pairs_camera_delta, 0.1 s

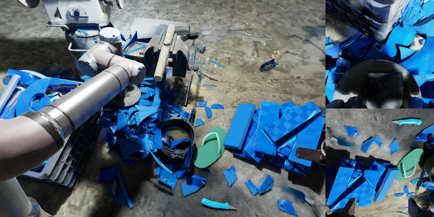R 400 124 461, 8 11 99, -98 -18 10, 88. L -210 -84 885, -6 59 80, -34 -77 54, 60. Camera 857, 1 -56 -83

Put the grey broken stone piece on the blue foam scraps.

L: position x=-4 y=-19 z=-22 rotation rx=+0.0 ry=+0.8 rz=+1.3 grip=-40
